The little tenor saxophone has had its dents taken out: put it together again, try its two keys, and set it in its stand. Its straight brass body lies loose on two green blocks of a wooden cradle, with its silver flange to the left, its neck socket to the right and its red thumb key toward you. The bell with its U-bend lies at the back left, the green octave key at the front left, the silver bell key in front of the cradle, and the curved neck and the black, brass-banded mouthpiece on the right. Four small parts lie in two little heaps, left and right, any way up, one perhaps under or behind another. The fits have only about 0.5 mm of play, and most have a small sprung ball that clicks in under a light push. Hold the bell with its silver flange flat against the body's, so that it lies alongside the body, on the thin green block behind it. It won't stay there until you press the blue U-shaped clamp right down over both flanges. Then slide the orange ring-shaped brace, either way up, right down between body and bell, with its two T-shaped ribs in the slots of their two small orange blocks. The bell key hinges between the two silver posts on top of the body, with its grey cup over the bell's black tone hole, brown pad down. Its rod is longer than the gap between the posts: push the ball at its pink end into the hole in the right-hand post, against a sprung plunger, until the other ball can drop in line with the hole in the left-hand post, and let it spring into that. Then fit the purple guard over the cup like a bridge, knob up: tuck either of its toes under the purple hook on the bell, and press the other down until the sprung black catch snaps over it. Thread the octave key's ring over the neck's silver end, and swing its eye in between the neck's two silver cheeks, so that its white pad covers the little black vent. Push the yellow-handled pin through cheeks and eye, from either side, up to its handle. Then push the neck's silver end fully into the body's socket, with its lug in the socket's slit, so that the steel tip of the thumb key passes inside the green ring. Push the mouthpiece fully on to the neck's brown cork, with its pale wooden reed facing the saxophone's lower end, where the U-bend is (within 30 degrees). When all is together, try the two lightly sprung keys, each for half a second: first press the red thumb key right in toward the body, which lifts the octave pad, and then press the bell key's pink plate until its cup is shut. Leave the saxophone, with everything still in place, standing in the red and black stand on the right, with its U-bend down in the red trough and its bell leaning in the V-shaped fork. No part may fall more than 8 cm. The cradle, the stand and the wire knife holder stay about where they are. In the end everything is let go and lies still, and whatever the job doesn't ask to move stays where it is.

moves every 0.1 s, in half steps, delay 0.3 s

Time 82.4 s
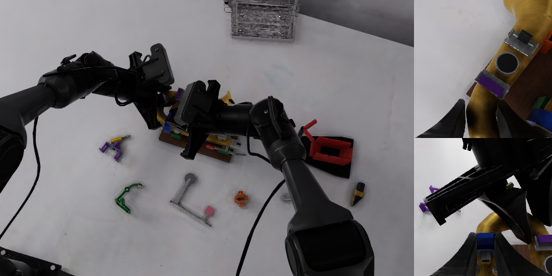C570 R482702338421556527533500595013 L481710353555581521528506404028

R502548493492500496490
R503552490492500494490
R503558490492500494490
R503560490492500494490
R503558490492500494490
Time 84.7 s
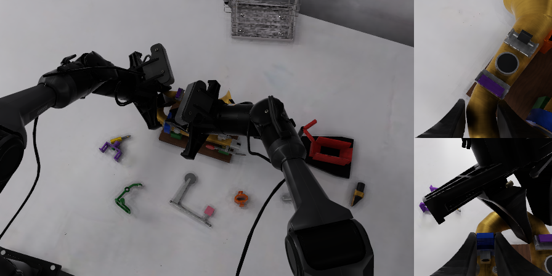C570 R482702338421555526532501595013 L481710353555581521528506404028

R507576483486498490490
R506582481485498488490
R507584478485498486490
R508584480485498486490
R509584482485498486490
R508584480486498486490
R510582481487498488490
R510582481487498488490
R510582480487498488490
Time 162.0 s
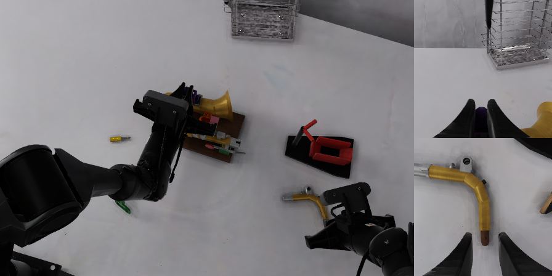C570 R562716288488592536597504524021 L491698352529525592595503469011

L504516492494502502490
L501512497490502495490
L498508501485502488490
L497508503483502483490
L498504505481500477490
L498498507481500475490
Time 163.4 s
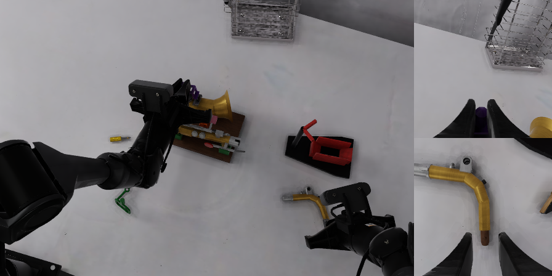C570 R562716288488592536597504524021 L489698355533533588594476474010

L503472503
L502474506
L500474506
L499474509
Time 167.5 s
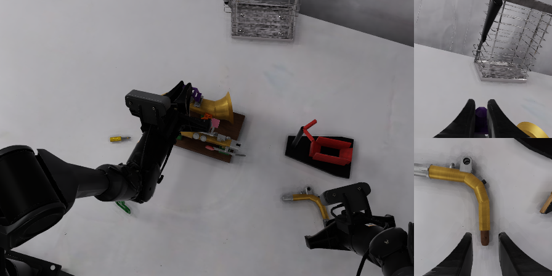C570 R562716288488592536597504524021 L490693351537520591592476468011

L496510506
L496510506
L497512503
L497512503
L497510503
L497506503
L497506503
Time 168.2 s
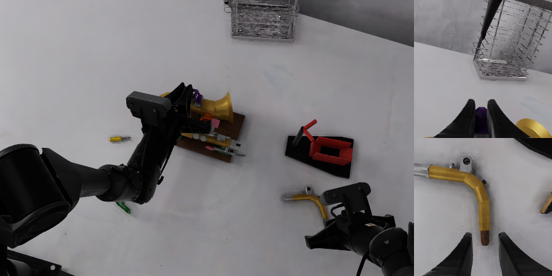C570 R562716288488592536597504524021 L491694351538520590591476467011

L497510503
L497510503
L497506503
L497502503
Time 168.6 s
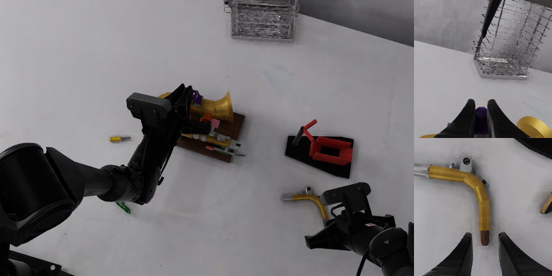C570 R562716288488592536597504524021 L491696351538520590591476467011

L497502503
L497502503
L497502503
L497502503
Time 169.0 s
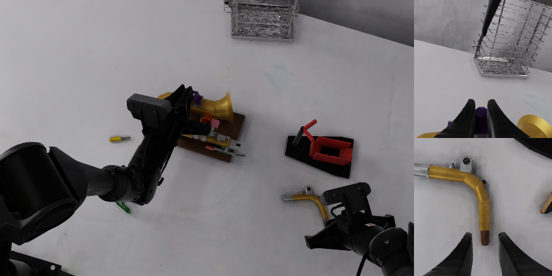C570 R562716288488592536597504524021 L491696351538520590591476467011

L497502503
L497502503
hold
hold
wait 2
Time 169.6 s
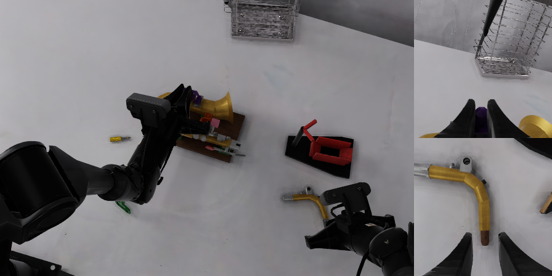C570 R562716288488592536597504524021 L490696351538520591591476467011

L498494501
L498488501498498501490
L499488503
L499484503496498499490
L499478503
L499476503
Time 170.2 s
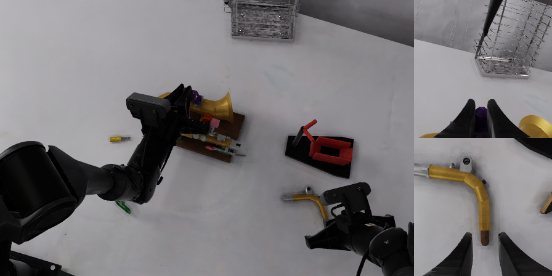C570 R562716288488592536597504524021 L490696351538520590591476467011

L499480503
L499484503
L499486503
L499486504
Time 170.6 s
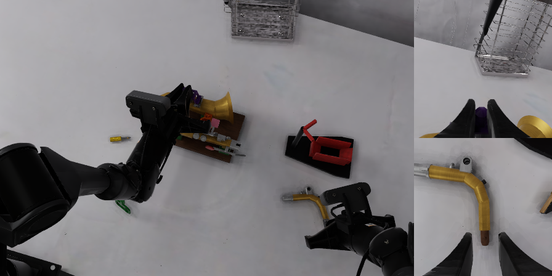C570 R562716288488592536597504524021 L490695351538522590591476468011

L499488504
L501490502
L501492502
L503494501
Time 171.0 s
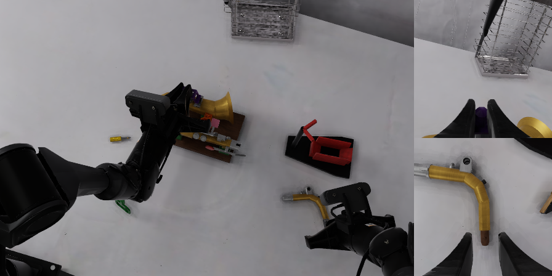C570 R562716288488592536597504524021 L490695351538522590591476468011

L503496501
hold
hold
hold
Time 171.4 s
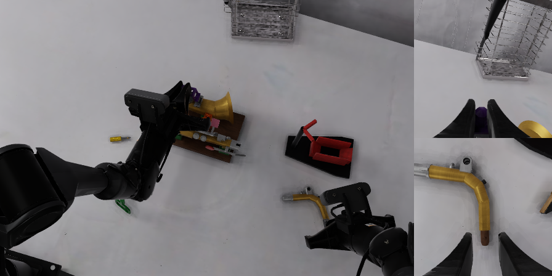C570 R562716288488592536597504524021 L490694351537522590592475469011

L505504496
L509510495500502500490
L507510495
L505514496
L503518497
L503514497
L503510497
L502510499
L499514503
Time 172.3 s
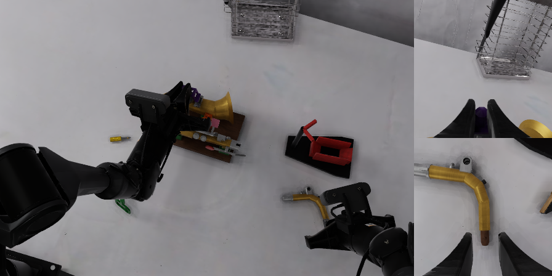C570 R562716288488592536597504524021 L490695351537522590592475469011

L499514503
L502510499
L502508499
L500506500
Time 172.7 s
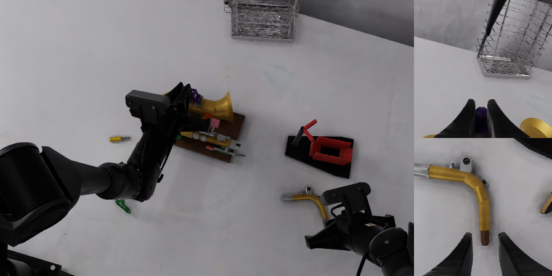C570 R562716288488592536597504524021 L490696351537522590592475469011

L500506500
L500506500
L500504500
hold
hold
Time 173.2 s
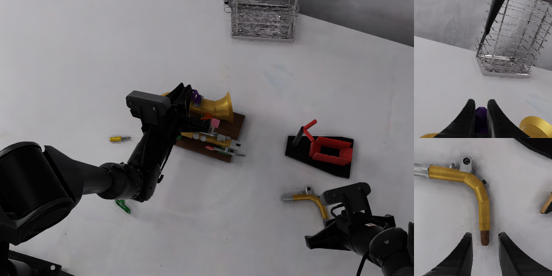C570 R562716288488592536597504524021 L490696351537522590592475468011

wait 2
L494504500501498502490
L490504501502498506490
L490504501
L492504501
L497504499504498511490
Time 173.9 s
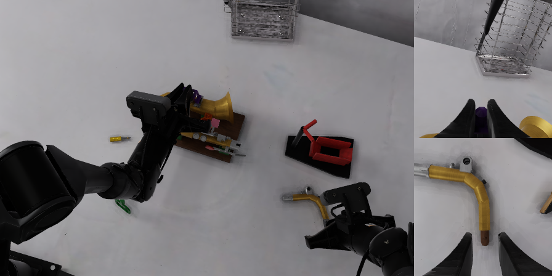C570 R562716288488592536597504524021 L490697352537521590591475468011

L502506495505498521490
L504506494506498523490
L503506497507496527490
L504508499509496531490
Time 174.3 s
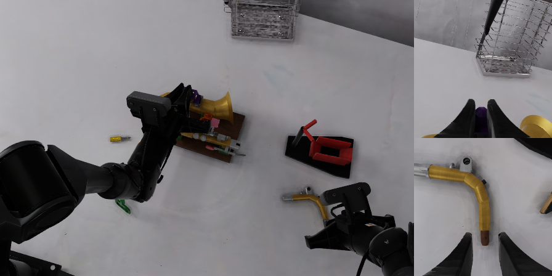C570 R562716288488592536597504524021 L490697352537521590592478467011

L503514497506498530490
L504522494504498528490
L504524492500498519490
L503526490496500514490
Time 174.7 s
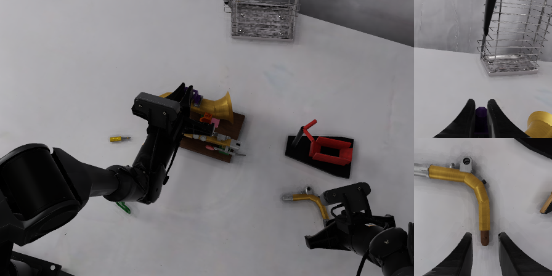C570 R562716288488592536597504524021 L491697352534521592594493467011

L503524490494500508490
L503524490492500507490
L503524490491500505490
L503524490491502505490
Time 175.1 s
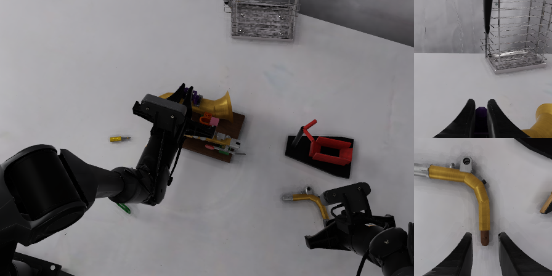C570 R562716288488592536597504524021 L491698352531520593595502468011

L503524490493502505490
L503524490491502505490
L501522491493502505490
L501520491493502505490
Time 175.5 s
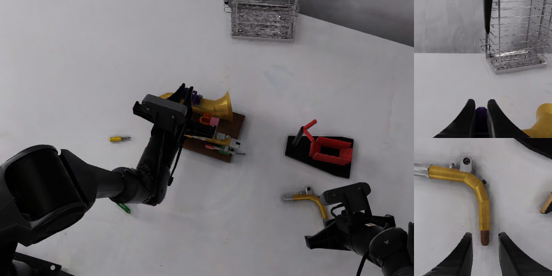C570 R562716288488592536597504524021 L491698352530521593595503468011

L501520491493502505490
L502518493493502505490
L502516493
R476468523496504514500 L502516493
R453438548492510526500 L500514494
R438414564488514538500 L502514493
R430410565485516541500 L502514493
R427414564484516544500 L500514494
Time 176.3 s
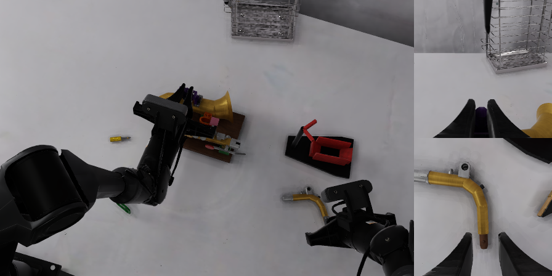C570 R561713291486592537597506522021 L491698352530521593595503469011

R426418567484518544500 L502516493
R426424567482518545500 L502514493
R425428569483518547500 L500514494
R430440565484516544500 L500514494
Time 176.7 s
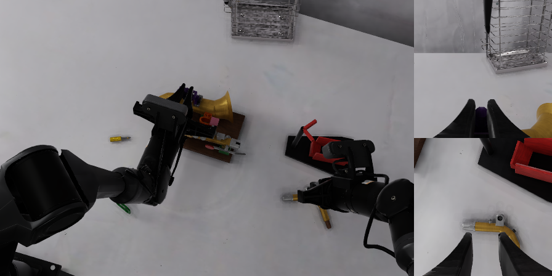C570 R552698304470589534595527512021 L491698352530521593595503469011

R433450562487516541500 L502514493
R445464547489512534500 L502514493
R445470549489512534500 L500514494
R442470552489512536500 L500514494
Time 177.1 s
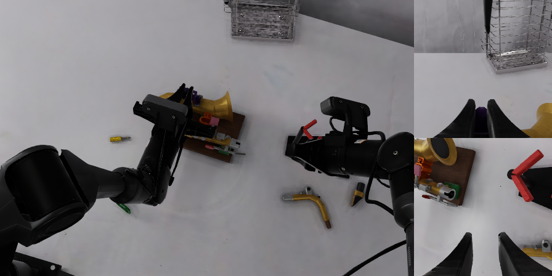C570 R542688316454583532588548500021 L491698352530521593595503469011

R450476545492510531500 L500514494
R445480549490512533500 L502516493
R441484555489512536500 L502514493
R450486545492510531500 L500514494
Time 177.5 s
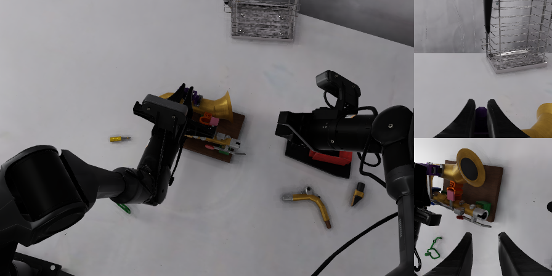C570 R534684325443576532578562490021 L491698352530521593595503469011

R447492548492512532500 L500514494
R445496554491512535500 L500514494
R453496548494510530500 L500514494
R450502552492512531500 L500514494
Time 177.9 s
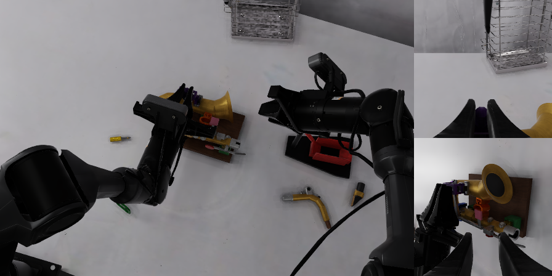C570 R527683334434568533566573481021 L491698352530521593595503469011

R446506557492514532500 L500514494
R454504550494512530500 L500514494
R453508553494512530500 L500514494
R455510554495514529500 L502514493
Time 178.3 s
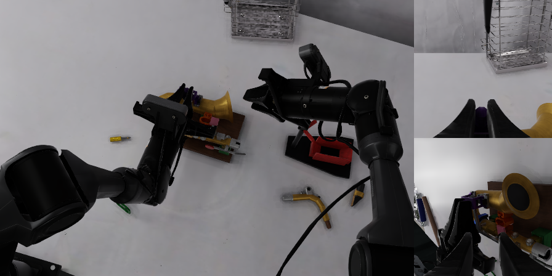C570 R520685342427559534553581474021 L491698352530521593595503469011

R457510553495514529500 L500514494
R473504537497510520500 L500514494
R477500531498508518500 L502514493
R476498528499506515500 L502514493
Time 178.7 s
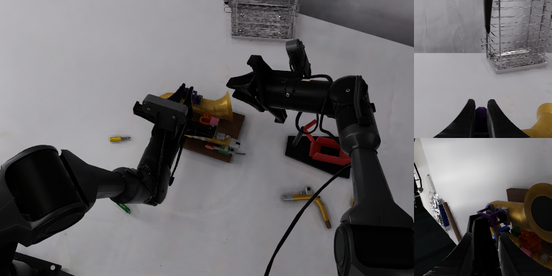C570 R512689350421549536538586467021 L491698352530521593595503469011

R476498528499508515500 L500514494
R479500524498506513500 L502514493
R482498521500506513500 L500514494
R484496521500506511500 L500514494
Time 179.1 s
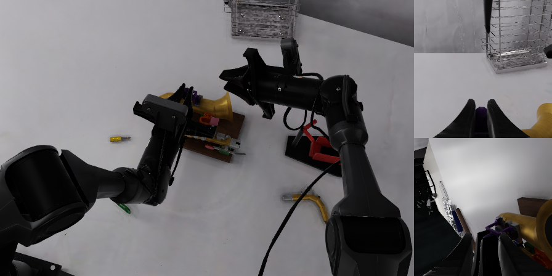C570 R509691355419543539529588463021 L491698352530521593595503469011

R485494518500504511500 L500514494
R488494519500504511500 L500514494
R485494518500504511500 L500514494
R489494510501504508500 L500514494
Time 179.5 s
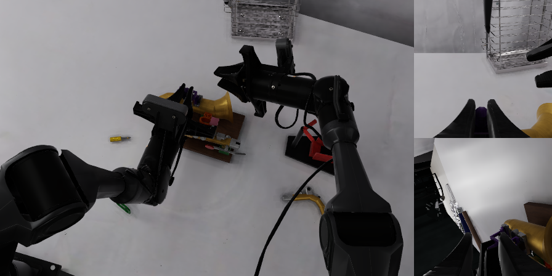C570 R507693358418540541524589461021 L491698352530521593595503469011

R492492507502502506500 L500514494
R495490504 L500514494
R495490504 L500514494
R495490504 L500514494
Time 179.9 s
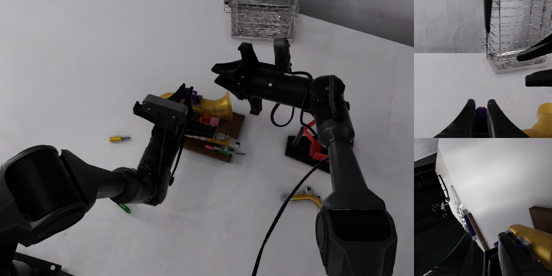C570 R505694360417537542520589460021 L491698352530521593595503469011

R497490503 L500514494
R497492503 L500514494
R499494503 L500514494
R498496501 L500514494
L500514494
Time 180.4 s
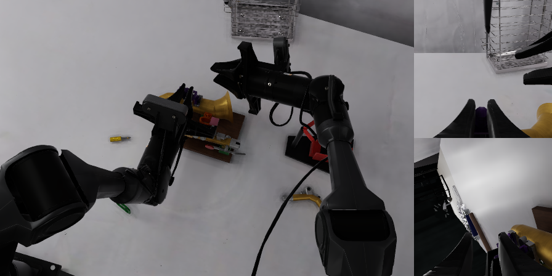C570 R505693360417536542519590460021 L491698352530521593595503469011

L500514494
L500514494
L500514494
R500500500500500500479 L500514494
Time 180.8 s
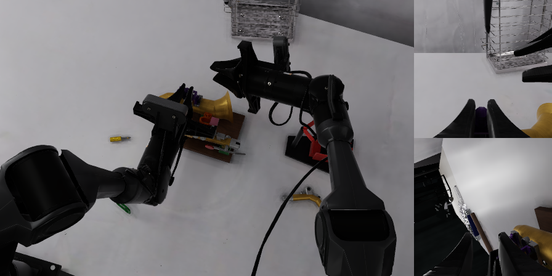C570 R505693360417535543518590461021 L491698352530521593595503469011

R500500500500500500479 L500514494
R500500500500500500492 L500514494
L500514494
L500514494
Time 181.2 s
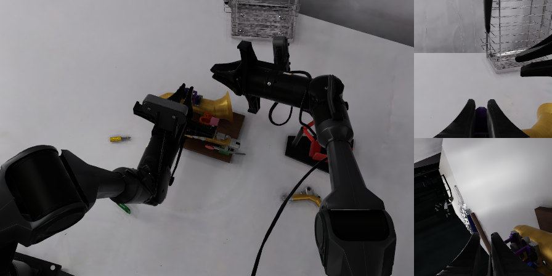C570 R505693360417535543518590461004 L491698352530521593595503469011

L500514494
L500514494
L500514494
L500514494
L500514494
L500514494
L500514494
L500514494
L500514494
L500514494
L500514494
L497510499492502494490
L496504501488502489490
L493500505484500484490
L494496506483502483490
L494490506484502480490
L494484506486502477490
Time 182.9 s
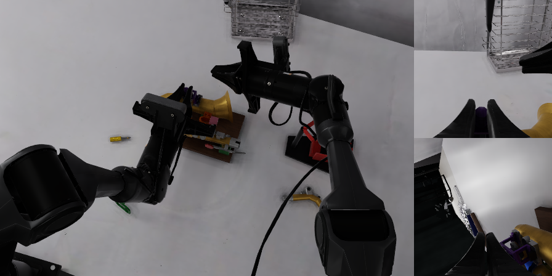C570 R505693360417535543518590461000 L490698352530523593595500469011

L494480506486502473490
L494478508487500469490
L501482504490500472490
L510482499494500477490
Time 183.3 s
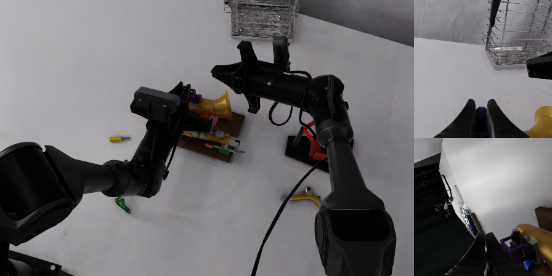C570 R505693360417535543518590461000 L490698353532528590595489470011

L511484496498502484490
L509486497500502487490
L509486497501504491490
L506484500504502492490
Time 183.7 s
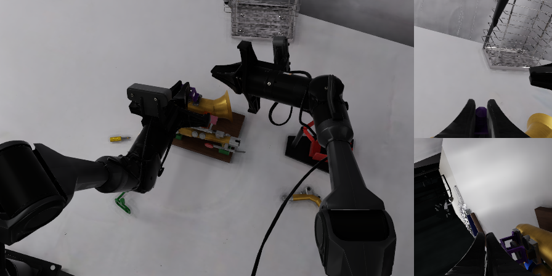C570 R505693360417535543518590461000 L489698354535530589593476472010

L503484503505502496490
L503484503
L501484504
L499486504
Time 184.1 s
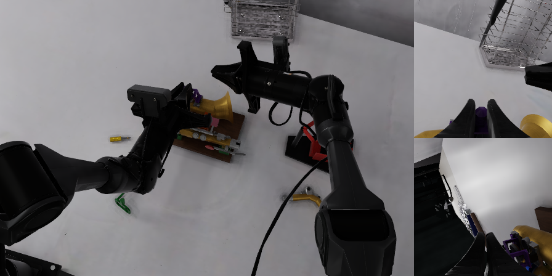C570 R505693360417535543518590461000 L490698353536531588592472472011

L499486503
L499488504
L499488504
L498490505
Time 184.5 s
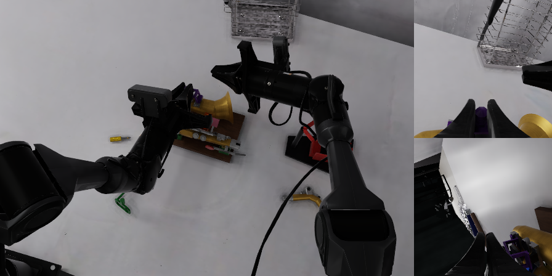C570 R505693360417535543518590461000 L491698353538530588591472470011

L499490503
L499490503
L499492503
L499492503
L499494503
L499494503
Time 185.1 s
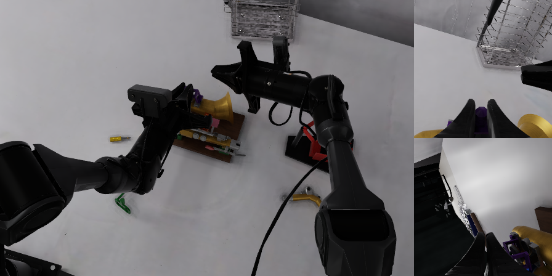C570 R505693360417535543518590461000 L491697352538530588591472470011

L499496503
hold
hold
hold
hold
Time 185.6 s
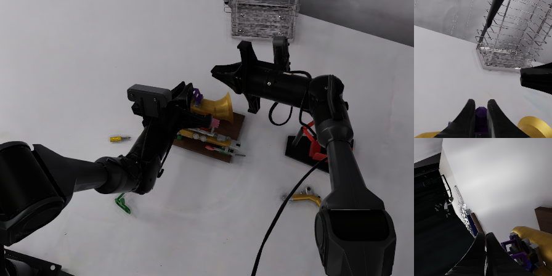C570 R505693360417535543518590461000 L491697353538529588591472470011

L500502500503500501490
L499504498
L499506498506500500490
L499512498507500502490
L501514496
L502514495
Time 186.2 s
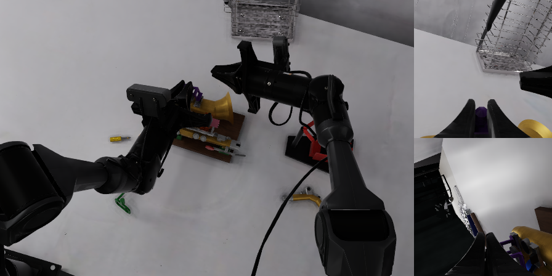C570 R505693360417535543518590461000 L491696353537527589591472470011

L502512495
L503512497
L503512497
L503512497
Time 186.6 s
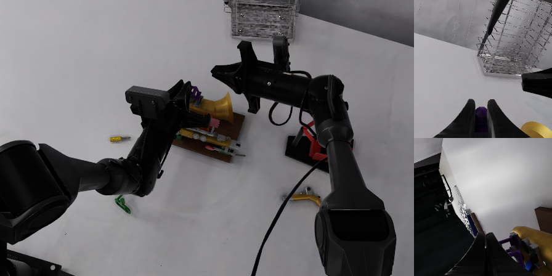C570 R505693360417535543518590461000 L490696353537524590591472470011

L503510497
L501508497
L499506498
hold
hold
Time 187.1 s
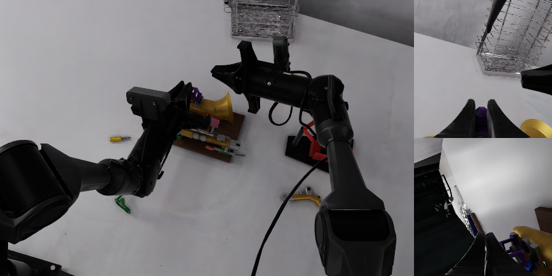C570 R505693360417535543518590461000 L490697353537525589591473469011

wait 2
L498502501
L496502501
L494504502
L497504503
L499502503
hold
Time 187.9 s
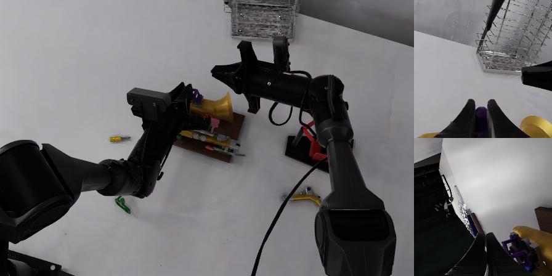C570 R505693360417535543518590461000 L490698352538525589591473469011

L494502502
L494500502
L491500503
L489500504
L491500503
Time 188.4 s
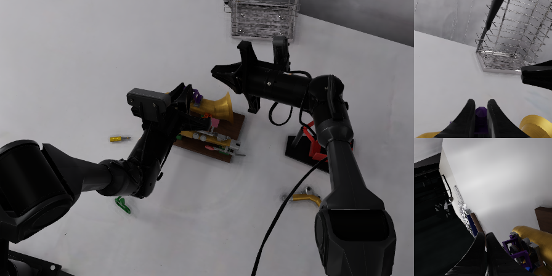C570 R505693360417535543518590461000 L490698352538525589591473469011

L492500503
L494500502
L494500502
L494500502
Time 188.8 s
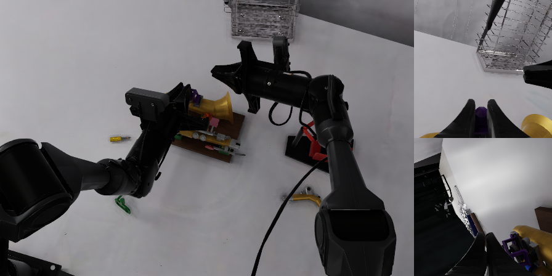C570 R505693360417535543518590461000 L490698353538525589591473468011

L494500502
hold
hold
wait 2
L506500498503500509490
